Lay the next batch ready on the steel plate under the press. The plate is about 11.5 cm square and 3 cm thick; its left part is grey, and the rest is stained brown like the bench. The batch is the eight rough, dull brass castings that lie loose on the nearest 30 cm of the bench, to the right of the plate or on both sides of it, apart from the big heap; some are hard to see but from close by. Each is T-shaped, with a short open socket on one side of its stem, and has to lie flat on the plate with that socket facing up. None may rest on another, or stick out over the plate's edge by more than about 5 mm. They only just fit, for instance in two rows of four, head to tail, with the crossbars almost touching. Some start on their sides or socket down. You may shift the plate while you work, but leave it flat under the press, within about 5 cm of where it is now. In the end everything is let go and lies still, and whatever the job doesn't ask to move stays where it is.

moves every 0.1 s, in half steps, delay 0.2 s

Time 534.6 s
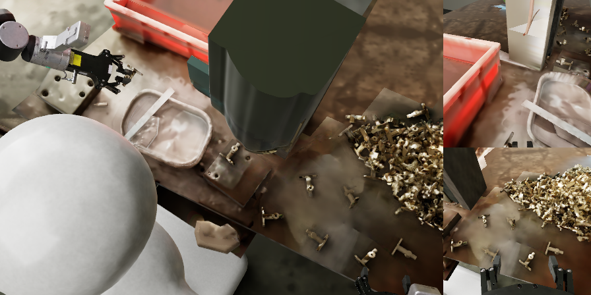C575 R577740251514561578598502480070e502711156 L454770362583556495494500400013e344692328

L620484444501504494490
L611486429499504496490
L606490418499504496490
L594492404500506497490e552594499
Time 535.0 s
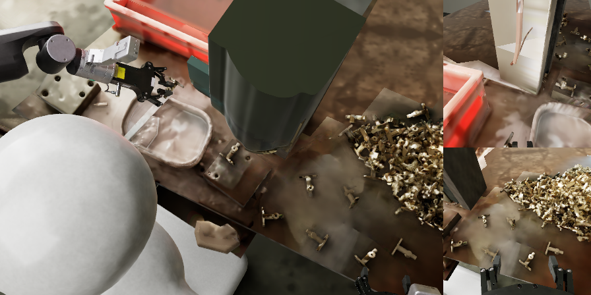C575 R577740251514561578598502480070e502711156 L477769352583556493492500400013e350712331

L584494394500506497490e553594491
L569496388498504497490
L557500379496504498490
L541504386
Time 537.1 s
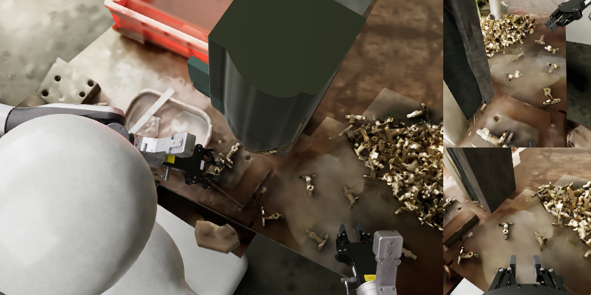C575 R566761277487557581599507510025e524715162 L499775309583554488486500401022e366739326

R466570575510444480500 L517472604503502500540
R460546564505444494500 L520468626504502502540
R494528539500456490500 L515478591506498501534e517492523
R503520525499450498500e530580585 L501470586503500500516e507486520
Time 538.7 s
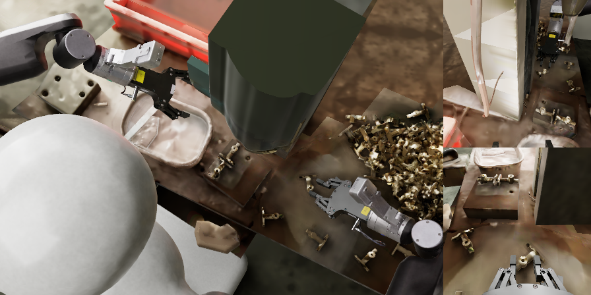C575 R554782300427547549556500583025e562723207 L484755344581557483479501402068e355718334

hold
hold
hold
R491510504
R481518509
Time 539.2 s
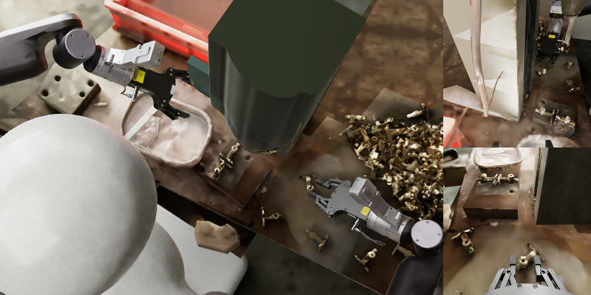C575 R554782300426547549556500583025e562723207 L484755344581557483479501402068e355718334

R479518505
R484514505e504492502
R491508501500500500481e506490501
R499502498499500498481
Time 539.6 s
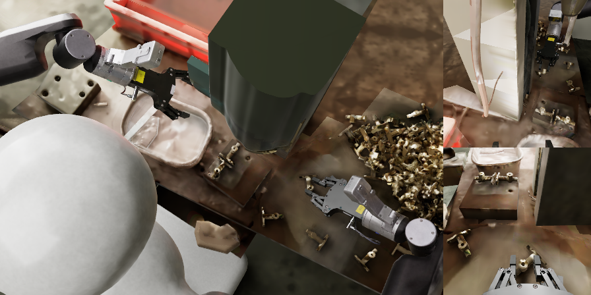C575 R551785302427546550556500583025e561723207 L484755344581557483479501402068e355718334

R499500498500500500490
R497500500500500500495
R498500501500500500494
R497500500500500500494
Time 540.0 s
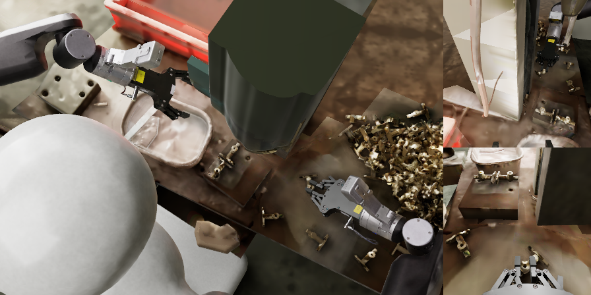C575 R552785302427547550556500583013e562722207 L484755344581557483479501402068e355718334

R497490500
R500482500
R483468510500510500490
R460458520498518501490
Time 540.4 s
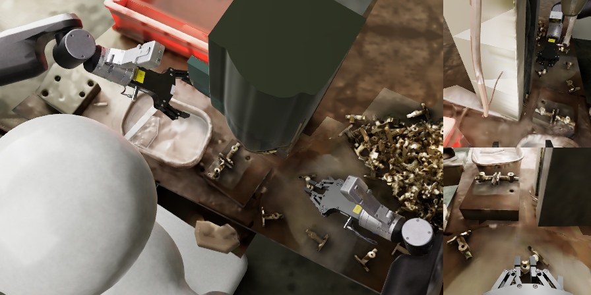C575 R551784301427547550556500583013e562721206 L484755344581557483479501402068e355718334

R423456524498534504490
R400458533498550504490
R380466526498552507490
R375468529500554510490
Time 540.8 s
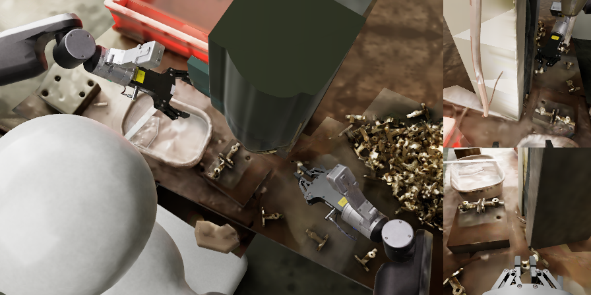C575 R539774310443546569577501563013e562712197 L484755344581557483479501402068e355718334

R380480526502548513490
R387486525505542514490
R418504520504528512490
R438512513504514509490
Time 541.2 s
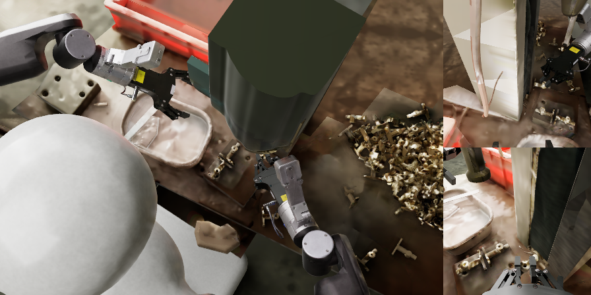C575 R521770317469542585595503533013e561707192 L484755344581557483479501402068e355718334

R473512507501508504490
R483502500e490518497
Re494508495
R496500498
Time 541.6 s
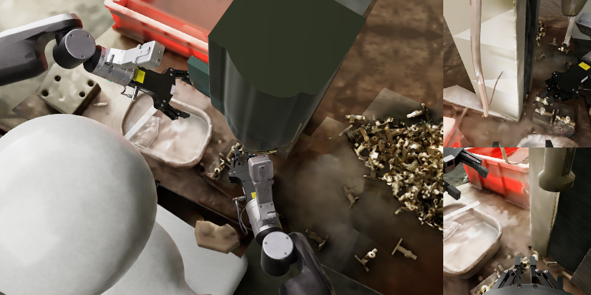C575 R512771320477539589597507522012e559717193 L484755344581557483479501402068e355718334

hold
hold
hold
hold
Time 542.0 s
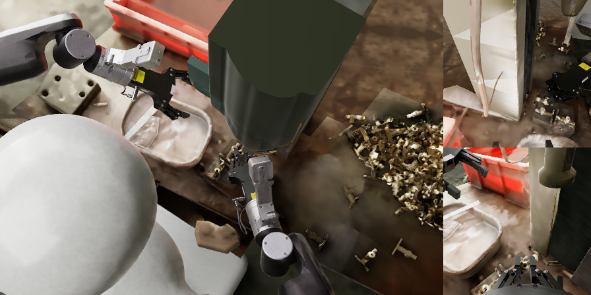C575 R511771319476539589597508522013e558718192 L484755344581557483479501402068e355718334

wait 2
R503502498501502502490
R507504492500504503490
R508518494
R505526496
R502528499
R500526497
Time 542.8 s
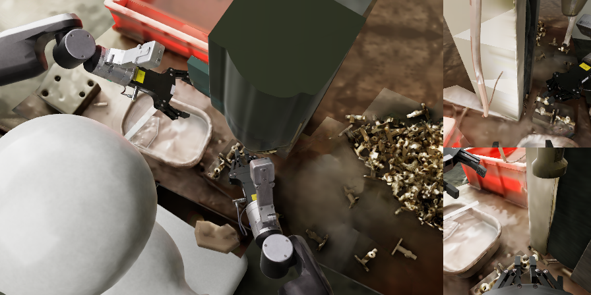C575 R512772319477538590597509521013e558718192 L484755344581557483479501402068e355718334

R502516499498500501514
R502510499498500501510
R504492495498500501507
R506478488
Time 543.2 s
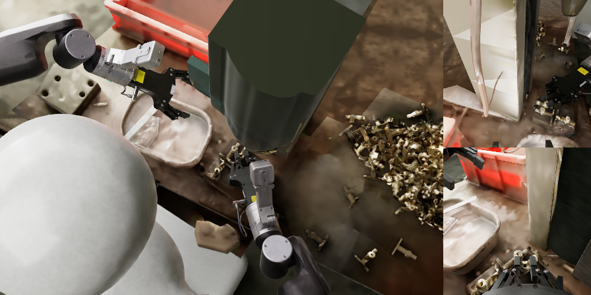C575 R512776319477538589597509521018e557719192 L484755344581557483479501402068e355718334

R524472475498502497500
R540476466496506495500
R558496440494510492500
R569516418493514490500
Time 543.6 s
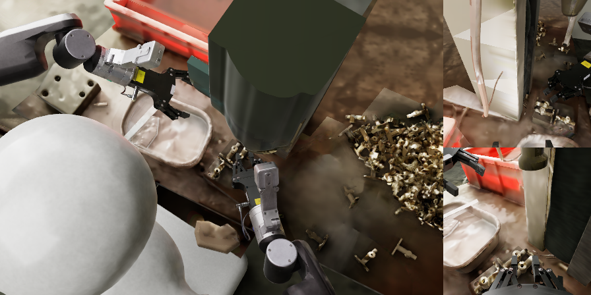C575 R516770315479539590598509519021e559708191 L484755344581557483479501402068e355718334

R563536400489514491500
R551544393489514491500
R538544400489512491500
R529544407490510493500
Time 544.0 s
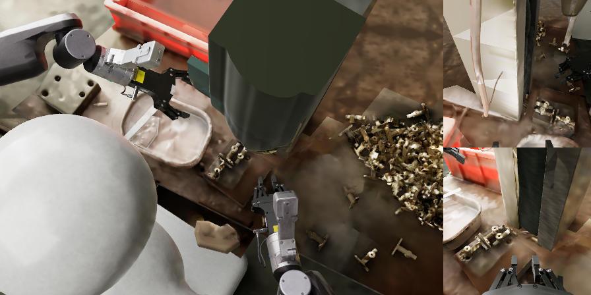C575 R527772300489541590599504510021e561691190 L484755344581557483479501402068e355718334

R522542435492508496500
R514542458493506498500e505508506
R506524481e505508506
R501514487
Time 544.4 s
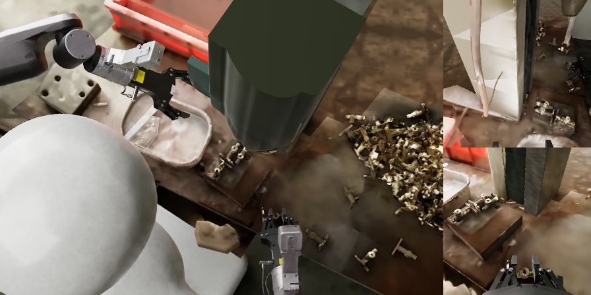C575 R532779286497546589600500504021e562683192 L484755344581557483479501402068e355718334

R502506496
R506504498
R505504496
R503504498
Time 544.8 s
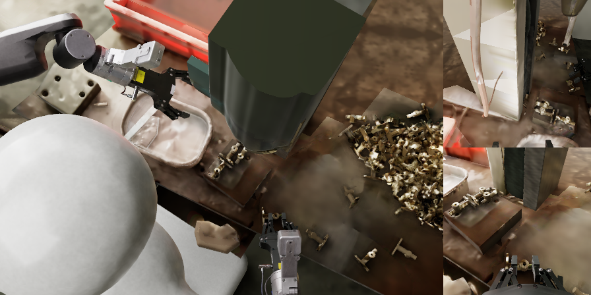C575 R532781284497546589600500503021e562685192 L484755344581557483479501402068e355718334

R503502498
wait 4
R499512506
R497524512498502501500
R495518516
R497508517
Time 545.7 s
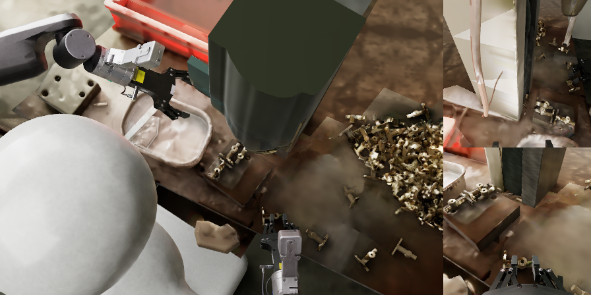C575 R533784284498548588600499503021e562686192 L484755344581557483479501402068e355718334

R500502510503500500485
R499498506502500499485
R500498503502500499491
R500498503500500500495
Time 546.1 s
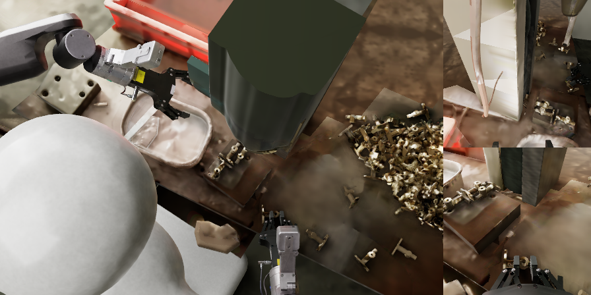C575 R532786286498547588600500502014e562690190 L484755344581557483479501402068e355718334

R500498503500500500495
R500498503500500500494
R500490503
R498480501
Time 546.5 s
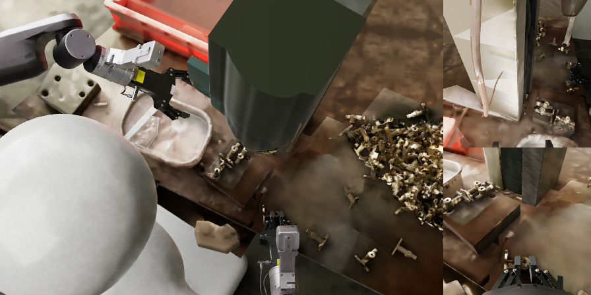C575 R532786286499547588600500502012e562690190 L484755344581557483479501402068e355718334

R488462511500490500490
R476452518497482500490
R453444537496460498490
R430440554495438496490
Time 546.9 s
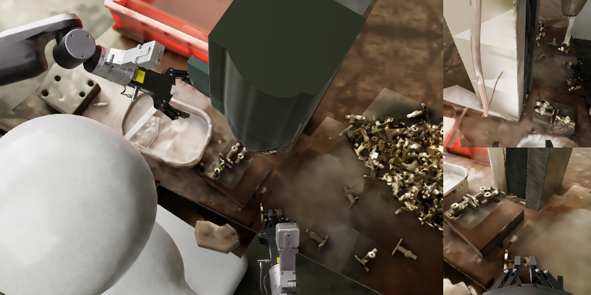C575 R530780287493549587600500508012e562685192 L484755344581557483479501402068e355718334

R425442567500426497490
R420448571503422500490
R432468570508432504490
R439478572515442507490
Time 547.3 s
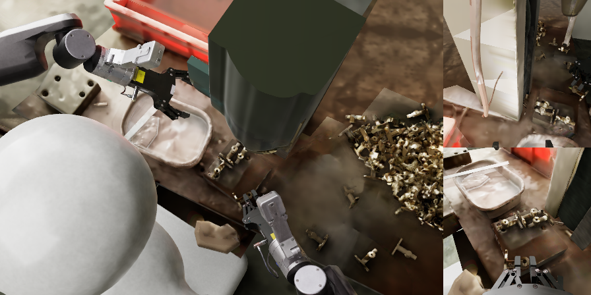C575 R514772296455553572585502552012e561685193 L484755344581557483479501402068e355718334

R459492562513470508490e457688529
R474502546512486506490e473602534
R489508518505494504490
R498502507
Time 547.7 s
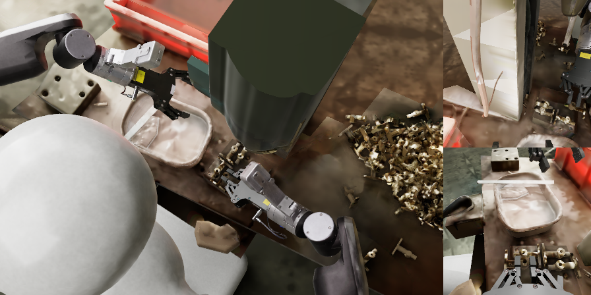C575 R503771306431548554562500579012e556722192 L484755344581557483479501402068e355718334

hold
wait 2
R506502495499498498490
R513504491498496497490
R511514495
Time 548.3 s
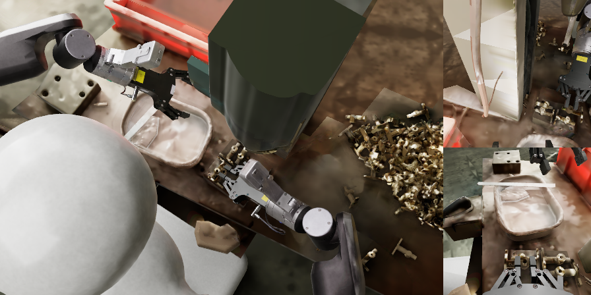C575 R502772307430547553560500580012e555726194 L484755344581557483479501402068e355718334

R506522501
R500522500
R498520501
R498512501500500500514
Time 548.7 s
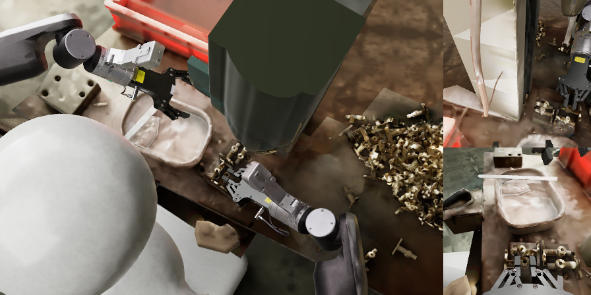C575 R504775306430549552559499581012e555726194 L484755344581557483479501402068e355718334

R497504500500500500510
R503486498500500500507
R508474494
R527468483502502499500
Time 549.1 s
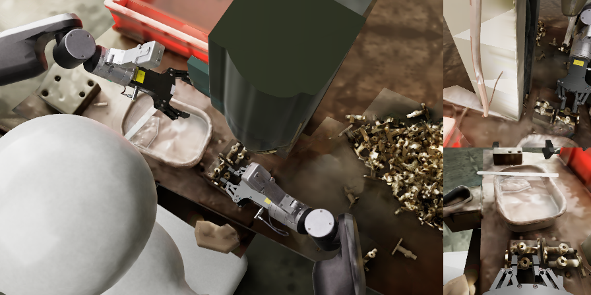C575 R504776306430548552559500581021e555725194 L484755344581557483479501402068e355718334

R543466471500506500500
R574478456496512498500
R594490442495518496500e533330481
R605508433495520496500e547254555
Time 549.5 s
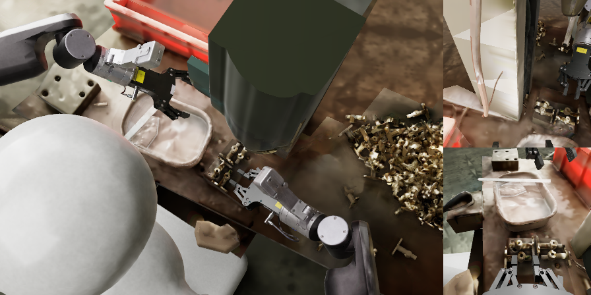C575 R513768302432547556563499578021e558709192 L484755344581557483479501402068e355718334

R599526422490518497500
R609534418486520495500e501376549
R611518431494522495500
R608514441498522497500
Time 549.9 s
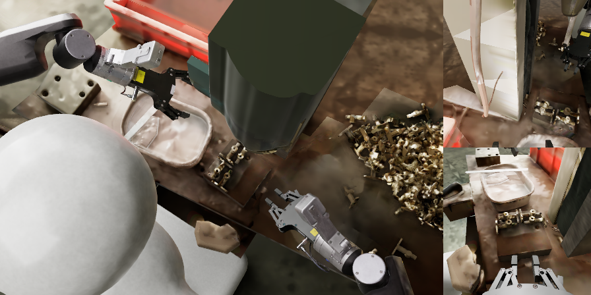C575 R531768291440547564573500569021e563679197 L484755344581557483479501402068e355718334

R607516439499522498500
R607520439499522498500
R605522440497522500500
R604524442500522500500
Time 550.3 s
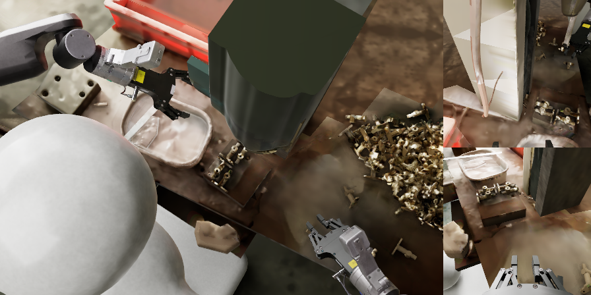C575 R553771278451548573583499556021e562672198 L484755344581557483479501402068e355718334

R604526442501522502500e501542474
R594530449501520502500
R588530458503520500500
R560532474501514502500
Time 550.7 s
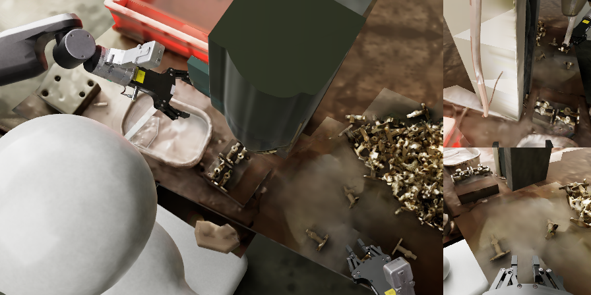C575 R575775266462548579590500543021e562677195 L484755344581557483479501402068e355718334

R538534487500508500500
R519516499
R506504501
hold
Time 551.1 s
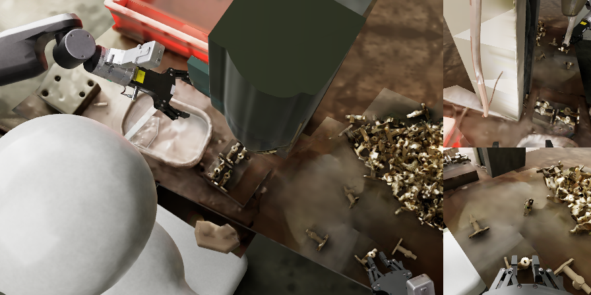C575 R586781261469547582594500535021e562687191 L484755344581557483479501402068e355718334

hold
R495512511
R493524520500502500500
R494518519
R496510515
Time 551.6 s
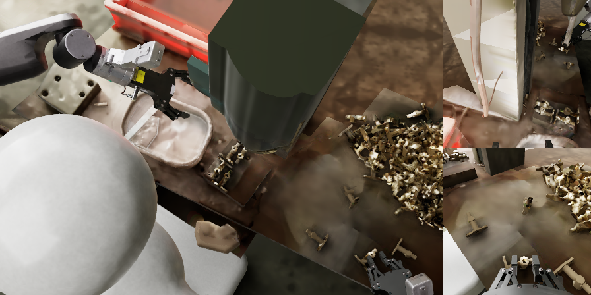C575 R586784262469548582594500535021e562689191 L484755344581557483479501402068e355718334

R499504508501502502485
R500500503501502502485
R500500500500500500491
R500502500500500500494
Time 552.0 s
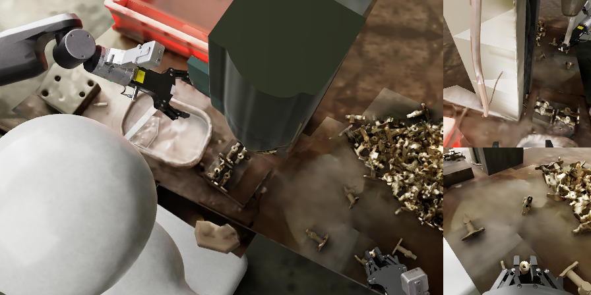C575 R585785265470547583594500534014e562692190 L484755344581557483479501402068e355718334

R500500500500500500494
R500500500500500500494
R500492500
R500482500
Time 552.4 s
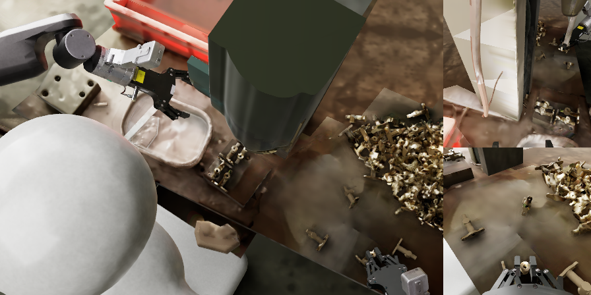C575 R585785265470547583594500534013e562692190 L484755344581557483479501402068e355718334

R479474515
R458470528499496498490
R428470548498492501490
R409472562498490501490
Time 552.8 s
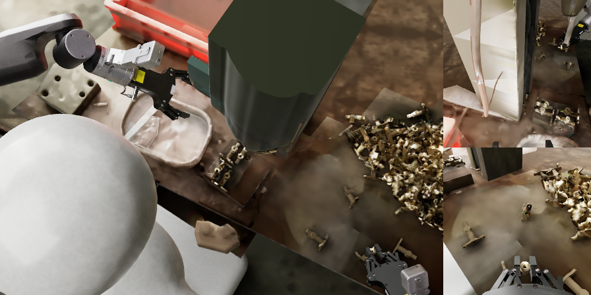C575 R581780268470547583594499534013e562685192 L484755344581557483479501402068e355718334

R396472571500488500490
R397470576500488500490
R396470578501488502490
R396472578503488500490
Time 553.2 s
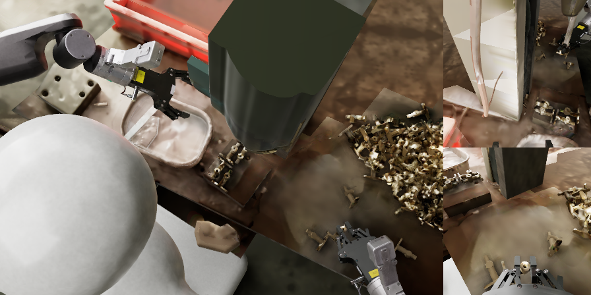C575 R562776282465548580591500540013e562678195 L484755344581557483479501402068e355718334

R396474578503490500490e504514502
R395474580504490502490e505536494
R391482577502488503490
R392482579502490503490
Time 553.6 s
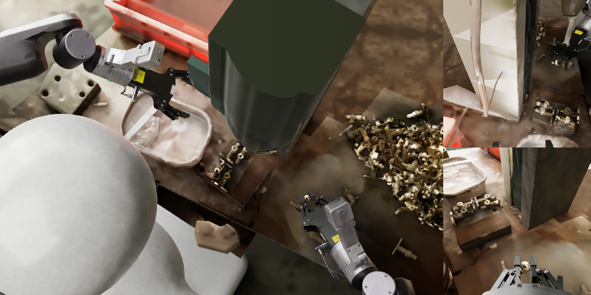C575 R542772298459548577588499547013e562684193 L484755344581557483479501402068e355718334

R406482574505492504490
R416480571508494504490
R439486559508498504490
R455496540505496504490e476580518
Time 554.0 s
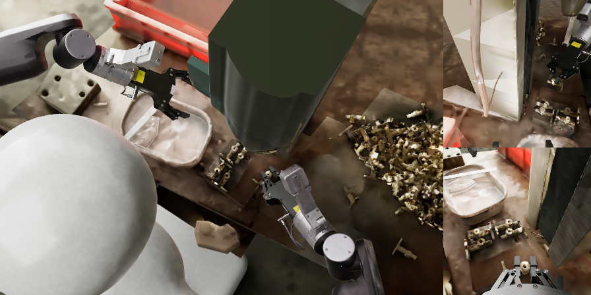C575 R525772309454550573585500553013e558706188 L484755344581557483479501402068e355718334

R480500520e485544511
R494496509
hold
hold
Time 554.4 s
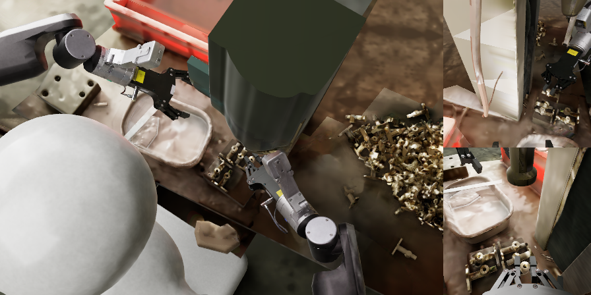C575 R517771316452547574584501554013e554722190 L484755344581557483479501402068e355718334

hold
R500514500
R499528498501498502490
R496530498
R500522500
R498510501498498501514
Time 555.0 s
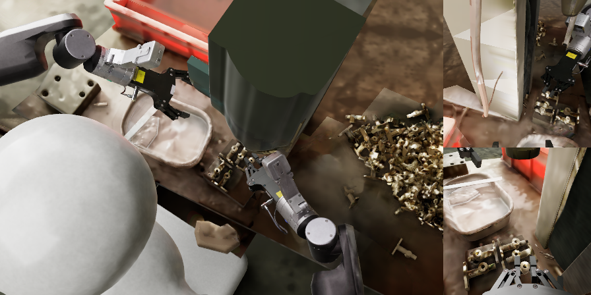C575 R517775316451547574584500555013e553724190 L484755344581557483479501402068e355718334

R498504501498498501509
R503488498500500500506
R506476491
R515476467499496498500
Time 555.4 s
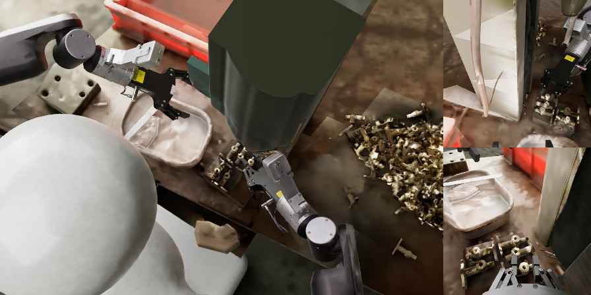C575 R517776316450547573583501556022e553724190 L484755344581557483479501402068e355718334

R523484443498490497500
R542504415495480494508
R554518398492472493508e529380499
R572534395489470491506e526400516
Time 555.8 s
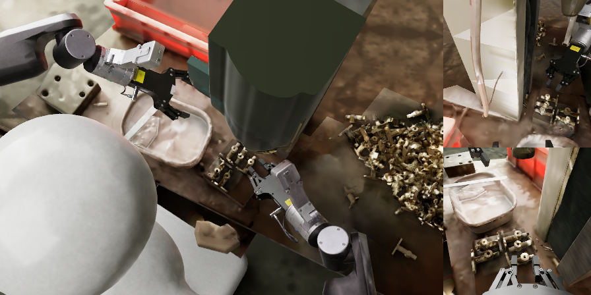C575 R521771308447546571580500560023e557713188 L484755344581557483479501402068e355718334

R576536400489468491500
R586536407491468491500
R589532418495468494500
R589522445500472497500e479604498
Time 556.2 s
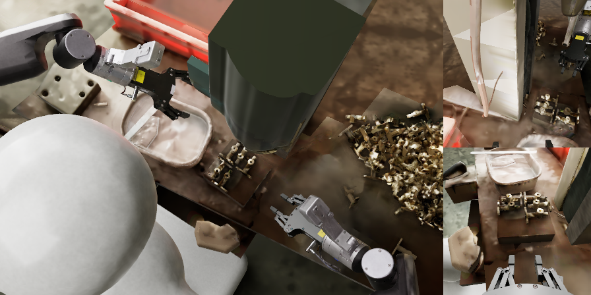C575 R534776287434553553563500578029e561697189 L484755344581557483479501402068e355718334

R584518463503476498500
R564514486503484498500
R552514494501488494500
R533504498502492496500
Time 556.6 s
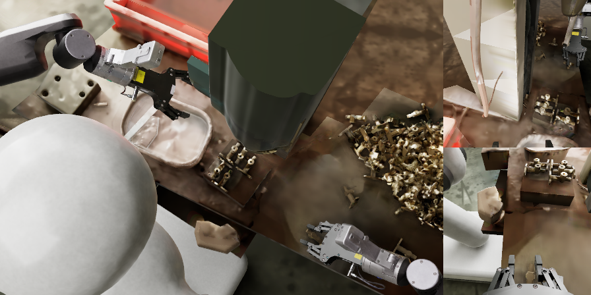C575 R551783273424555536544501590029e560709192 L484755344581557483479501402068e355718334

R524498502e511484519
R515494507
R504496502
hold
